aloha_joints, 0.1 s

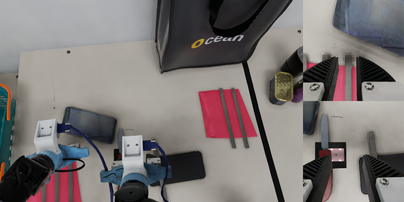R joints 67 100 -64 -32 54 88, 230 -5 68, 44 -3 -90, -5 -100 1, 46. L joints -26 86 -39 17 30 -39, 288 200 28, 35 1 -94, 2 -100 0, 25. Camera 164 -40 733, 33 -3 -94, -11 -99 -1
[-0.446, 1.495, -0.685, 0.304, 0.524, -0.680, 0.26, 1.168, 1.740, -1.121, -0.556, 0.946, 1.528, 0.49]

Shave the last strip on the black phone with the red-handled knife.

[-0.488, 1.387, -0.727, 0.280, 0.663, -0.668, 0.30, 0.928, 1.692, -1.113, -0.323, 0.899, 1.073, 0.36]
